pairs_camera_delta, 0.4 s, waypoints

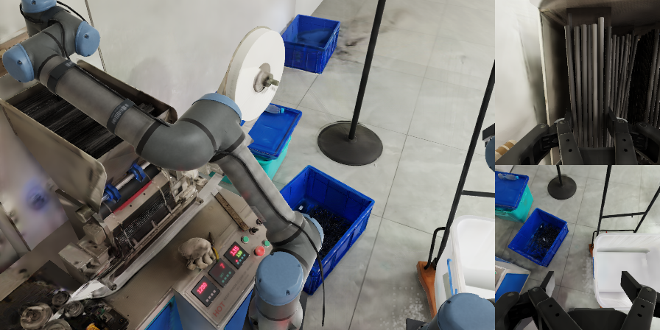R 653 -46 1036, 11 29 95, 98 15 -16, 88. L -569 -214 1208, -23 58 78, 79 58 -19, 46. Camera 1212, 0 -72 -70

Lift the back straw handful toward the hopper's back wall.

L: position x=-5 y=+2 z=+3 rotation rx=+0.1 ry=-0.2 rz=+0.2 grip=-40
